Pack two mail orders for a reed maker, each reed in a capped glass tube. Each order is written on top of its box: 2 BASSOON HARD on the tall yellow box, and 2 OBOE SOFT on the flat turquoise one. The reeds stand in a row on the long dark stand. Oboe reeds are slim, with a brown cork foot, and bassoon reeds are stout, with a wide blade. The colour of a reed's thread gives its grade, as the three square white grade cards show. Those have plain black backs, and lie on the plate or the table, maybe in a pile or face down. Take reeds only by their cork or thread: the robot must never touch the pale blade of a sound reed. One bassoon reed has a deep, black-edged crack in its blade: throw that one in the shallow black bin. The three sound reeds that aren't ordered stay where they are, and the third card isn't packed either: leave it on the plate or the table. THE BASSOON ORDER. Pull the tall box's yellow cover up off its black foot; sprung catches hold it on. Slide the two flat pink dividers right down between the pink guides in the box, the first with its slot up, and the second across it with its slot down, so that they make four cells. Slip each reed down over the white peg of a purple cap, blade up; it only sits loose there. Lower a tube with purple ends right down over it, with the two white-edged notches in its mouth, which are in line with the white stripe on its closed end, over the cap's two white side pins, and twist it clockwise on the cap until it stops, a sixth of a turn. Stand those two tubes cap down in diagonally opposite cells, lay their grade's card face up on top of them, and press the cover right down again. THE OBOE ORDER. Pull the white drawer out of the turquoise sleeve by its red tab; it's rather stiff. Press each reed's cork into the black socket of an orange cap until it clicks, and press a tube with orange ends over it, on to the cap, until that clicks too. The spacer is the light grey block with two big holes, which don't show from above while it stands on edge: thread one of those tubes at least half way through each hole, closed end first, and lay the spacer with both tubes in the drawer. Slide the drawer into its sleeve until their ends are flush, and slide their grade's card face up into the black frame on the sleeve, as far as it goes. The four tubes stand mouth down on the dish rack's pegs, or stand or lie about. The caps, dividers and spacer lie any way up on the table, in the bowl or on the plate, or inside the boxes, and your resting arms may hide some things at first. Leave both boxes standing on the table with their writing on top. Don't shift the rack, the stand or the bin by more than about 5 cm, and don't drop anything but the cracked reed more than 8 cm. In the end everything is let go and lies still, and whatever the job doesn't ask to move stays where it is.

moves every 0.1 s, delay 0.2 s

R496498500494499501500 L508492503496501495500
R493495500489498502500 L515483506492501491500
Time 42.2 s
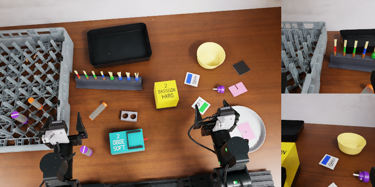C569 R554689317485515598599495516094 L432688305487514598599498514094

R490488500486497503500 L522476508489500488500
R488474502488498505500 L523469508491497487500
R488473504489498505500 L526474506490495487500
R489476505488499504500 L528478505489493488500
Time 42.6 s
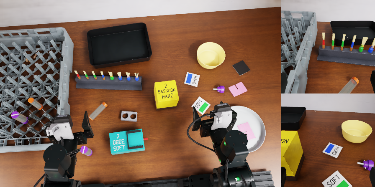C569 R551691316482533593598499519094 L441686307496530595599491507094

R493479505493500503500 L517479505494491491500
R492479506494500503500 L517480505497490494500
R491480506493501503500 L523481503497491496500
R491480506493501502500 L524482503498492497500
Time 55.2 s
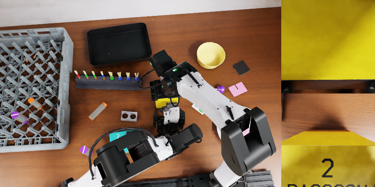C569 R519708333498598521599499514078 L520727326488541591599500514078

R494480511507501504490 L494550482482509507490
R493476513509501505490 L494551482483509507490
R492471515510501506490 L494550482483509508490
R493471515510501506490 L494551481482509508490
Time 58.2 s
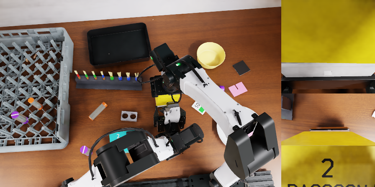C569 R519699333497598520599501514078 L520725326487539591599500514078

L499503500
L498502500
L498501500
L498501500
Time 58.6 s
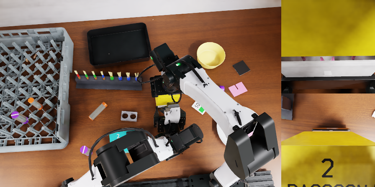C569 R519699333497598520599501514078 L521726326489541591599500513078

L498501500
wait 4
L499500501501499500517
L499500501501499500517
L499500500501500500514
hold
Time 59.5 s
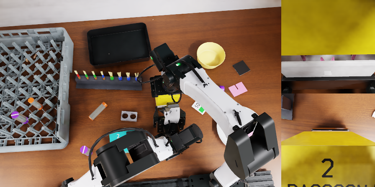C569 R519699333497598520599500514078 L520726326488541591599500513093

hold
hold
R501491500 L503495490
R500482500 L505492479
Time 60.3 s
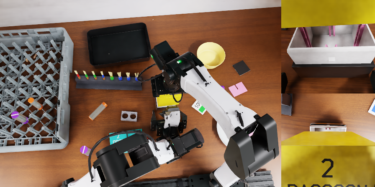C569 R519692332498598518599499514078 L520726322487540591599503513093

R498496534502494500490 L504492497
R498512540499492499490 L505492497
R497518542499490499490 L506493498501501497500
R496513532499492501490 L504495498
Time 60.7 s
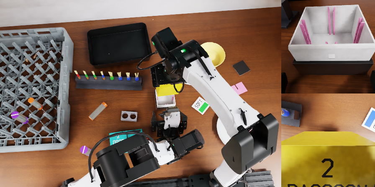C569 R519687341497598522598499518078 L520726321486540591599502514093

R496514531500491501490 L502498499
R496518534501491502490
R497525540500490501490
R499523529498492500490
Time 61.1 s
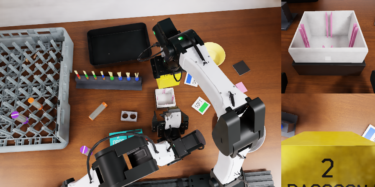C569 R519692351495597522597499526078 L521724321487540591599500513093

R499525528499492501490
R499526530500492502490
R500526530500493502490
R501530524498494501490
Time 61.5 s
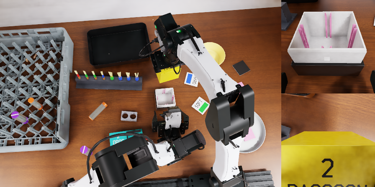C569 R520699360495598521594498533078 L521724321488540591599500513093

R500528519498494501490
R498522516499495501490
R498520509499497501490
R499518505
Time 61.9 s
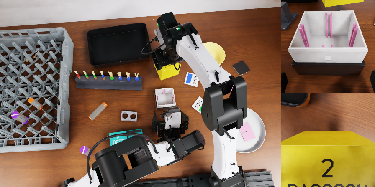C569 R521708365495598519593497538078 L521724321488540591599500513093

R500519502497499501490
R502523496495500500490
R502525495494500500490
R502525494494500500490
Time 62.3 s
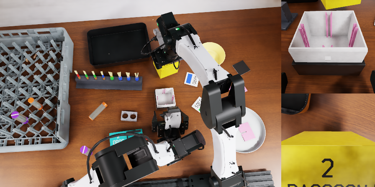C569 R521709368494598521592497539078 L521724321488540591599500513093

R499521497496500501490
R497518499498501502490
R496516500
R497515498497501502490
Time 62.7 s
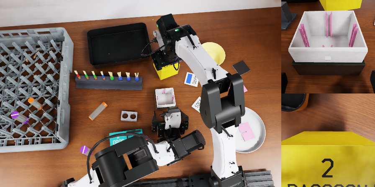C569 R520711368494598521592497539078 L521724321488540591599500513093

R497514497497501502490
R497514497497501502490
R498514496497501501490
R498513496497501501490
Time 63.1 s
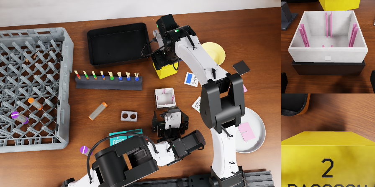C569 R520711368494597521592497539078 L521724321488540591599500513093

R498512496497501501490
R499511497497501501490
R499509498
R499507498
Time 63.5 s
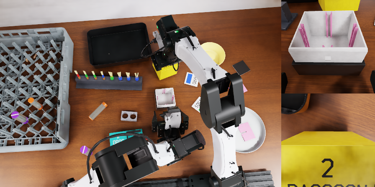C569 R520712368493598521592498540078 L521724321488540591599500513093

R500504499
hold
hold
hold
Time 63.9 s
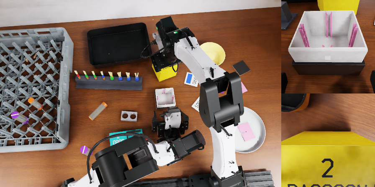C569 R520714367493598519592499539078 L521724321488540591599500513093

R500500500500500500514
R500500500500500500514
R500500500500500500512
hold
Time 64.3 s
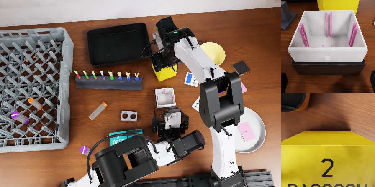C569 R520714367493598519592499539090 L521724321488540591599500513093

hold
hold
R500483501502500500500 L496487501496503504500
R500466502504500501500 L491473502493506508500
R500456501504500501500 L496462495491511509500
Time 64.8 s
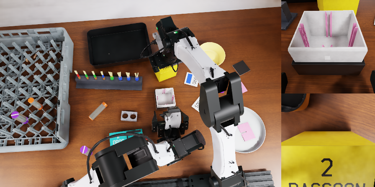C569 R520714367493598519592499539090 L520724320488541590599502512093

R499447504506500502500 L503459488490515508500
R496452499506497503500 L506468478489517509500
R494460492506495503500 L509476472488519509500
R494466492505495503500 L509487477491515506500
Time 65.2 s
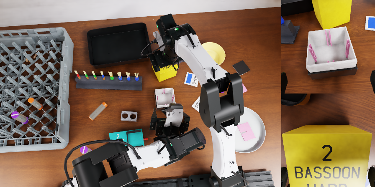C569 R520709365494599516592500539090 L520709317496549587599511499093

R493471485504490504500 L510489474491515505500
R491475480503486505500 L508490469490516506500
R490477482503486505500 L508491474492513505500
R488476482505484506500 L508487472492514504500
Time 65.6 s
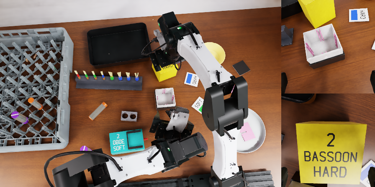C569 R520706361491598515590502543090 L522703308506557582597517481093

R488478479505482507500 L506488469490516505500
R489479481505485505500 L507488475492513503500
R487479479505483506500 L506485474492514502500
R486479476506481507500 L503486470491515505500
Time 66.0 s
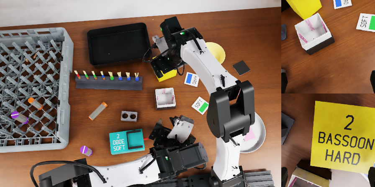C569 R519705356484598513585506553090 L523699298516565575592519464093

R486480470506478508500 L500482467489518506500
R485480469506477509500 L500479467489519505500
R485482468507477509500 L497478472488519505500
R485484467507477509500 L494479474488520505500
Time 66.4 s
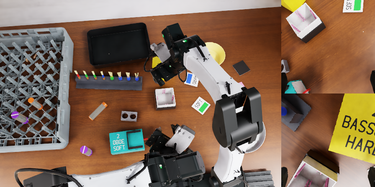C569 R517704348477596512575510565090 L520695288520574564582522448093

R485486465507477509500 L489480477488520505500
R486487466507477509500 L486480480488521506500
R486488465507477510500 L481482484487521506500
R487489465507477510500 L476484489487520506500
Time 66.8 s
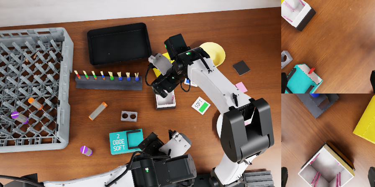C569 R515705338467594509561513578090 L513691280524584549568521430093

R487490465508477510500 L472486493487521505500
R488491465508477510500 L470487495487521504500
R489490474507482508500 L481491496490517502500
R490489476508483509500 L480496496490518501500
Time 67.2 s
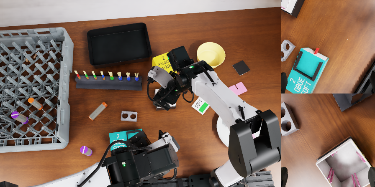C569 R513706327459591505544515588090 L501687278524591533553516417093

R489489476509483510500 L473499498489518500500
R490489474508483509500 L471500499490517500500
R489488472509482510500 L470504499491519497500
R489489470510480511500 L469509500491520495500
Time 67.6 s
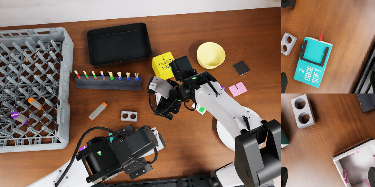C569 R512707320452588503531514594090 L491684279528593523542509410093

R490489473509482510500 L474509499492518495500
R489488473510481511500 L479511502496519491500
R488489470511479512500 L479515507498518487500
R489489472510481511500 L483514506499516488500
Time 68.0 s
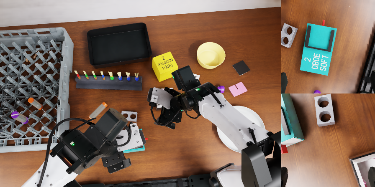C569 R511707312445583501517510598090 L480687281534593514532502405093

R490491473510482511500 L490517508502516487500
R491494473510483511500 L493523512504514487500
R492496472509484510500 L492526511503511488500
R493500474507486508500 L497529506500510492500
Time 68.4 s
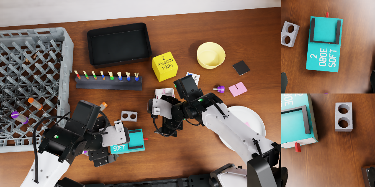C569 R509708304438578498501503600090 L472694286544589514524503403093

R494503477505488506500 L503530503498508494500
R495504480503490505500 L504529500496506496500
R496502483503491504500 L502525499495503496500
R496500486504493504500 L502521499495501497500
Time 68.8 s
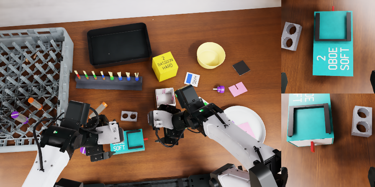C569 R509712298435575494492501600090 L471703289549586513516505401093

R495500489503494503500 L503517498495501497500
R495500491502495502500 L504515496494500498500
R495500493502496502500 L505513496494500498500
R496503493501497501500 L505512495494500499500
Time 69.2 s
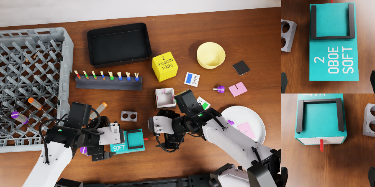C569 R509714295434575493489500599090 L471708289550586511515504401093

R497504492500497500500 L505512495494500499500
R497505493 L504513495494499499500
R497505494 L503512495494499500500
R498503495 L503509495494498500500
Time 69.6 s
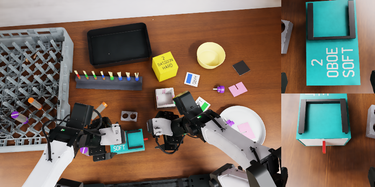C569 R508715294434575492487499599090 L471711289550586510513504401093

R499501495 L502506496494498500500
R499499496 L501506497494498500500
R498499497 L500506498495498500500
R498499497 L500505498495498500500
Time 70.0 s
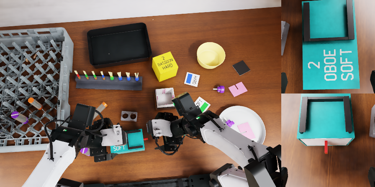C569 R508716293434575491487500599090 L472712288550586509513503401093

R498499497 L500505498495498499500
R499499498 L501503498496498499500
L501501499
hold
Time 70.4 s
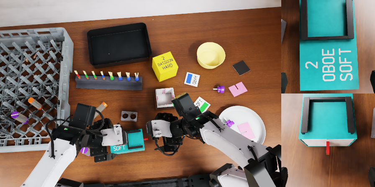C569 R508716293434575491486500599090 L472713288549587507514500401093

hold
hold
hold
hold
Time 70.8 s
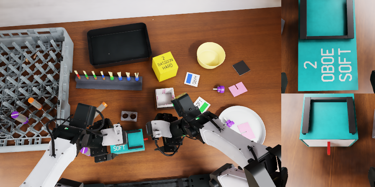C569 R507717292434575490485500599090 L472713288550587506515499401093

hold
hold
hold
hold
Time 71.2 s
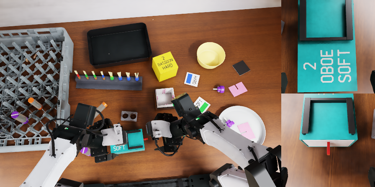C569 R507716293434575491485499599090 L472713288550586506515498401093

R500500500499500500460
R500500500500500500460
R500500500500500500460
R500500500499500500470
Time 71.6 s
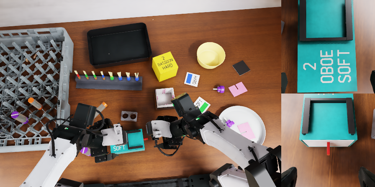C569 R507716293434575491485499599051 L472713288550586506515498401093

R500500500500500500482
hold
hold
hold
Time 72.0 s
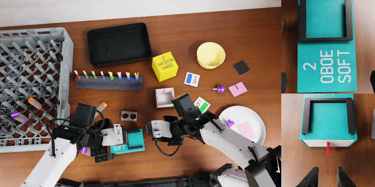C569 R507716293434575491485499599022 L472713288550586506515498401093

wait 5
R498502500 L501503501
R496504500 L503505501
R494506499 L504507501
R495509498 L504509500
R497509498497501498500 L503509497
R498510498497501498500 L503510496499500502500
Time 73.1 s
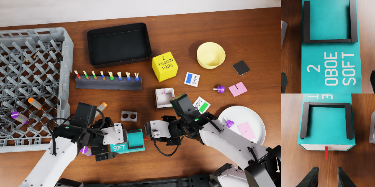C569 R505716293433574492485497599022 L473714289551586508515500401093

R496510498 L503511497
R495511498 L503512497
R496511497 L502514496
R498510498498501498500 L500511496
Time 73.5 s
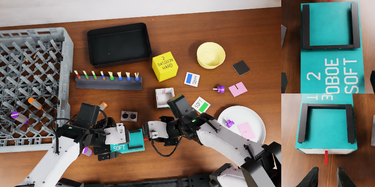C569 R504718293433574492485497599022 L475716289551585507514500401093

R498510498 L500511496
R497511498 L500511498
R497512498 L501513497
R497512498497501498500 L501513497
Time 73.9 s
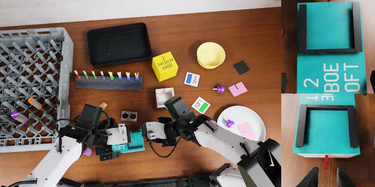C569 R502719292433574492485497599022 L476718290552585507514500401093

R497512498498501499500 L501513496
R496512498 L501513497
R497512497498501498500 L501514497
R498511497497501498500 L500511497
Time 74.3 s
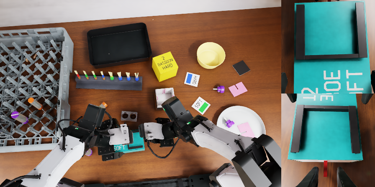C569 R500721292433573492485497599022 L478720290552585507514500401093

R500509498497501498500 L498509496
R501507499498501498500 L498506497
R501506499 L498506497
R501505499 L497506497
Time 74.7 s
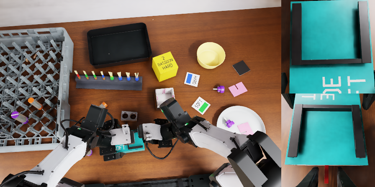C569 R500723292433574491485498599022 L478721290551586507514499401093

R501505499 L497506497
R501504499 L497505498
R501503500 L499503499
hold
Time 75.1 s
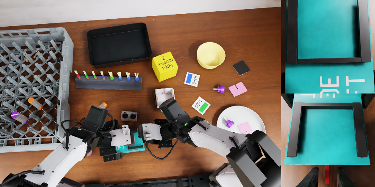C569 R500724292434574491485499599022 L478723289550586507514499401093

hold
hold
hold
R500500500500500500477 L500499500500500499460
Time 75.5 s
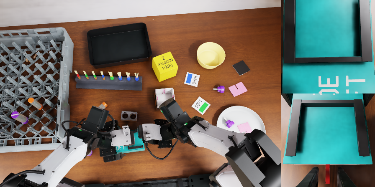C569 R500724292434575491486499599022 L478723289549587507515499401093

R500500500500500500477 L500499500500500499460
R500500500500500500495 L500499500500500499460
L500499500500500499460
L500499500500500499460
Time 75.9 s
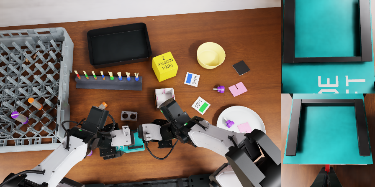C569 R500724292434575491486499599004 L478723289549587507515499401075

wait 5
R508497502501500501497
R516495504
R526495505
R532496507503500502497
R536497508504499502497
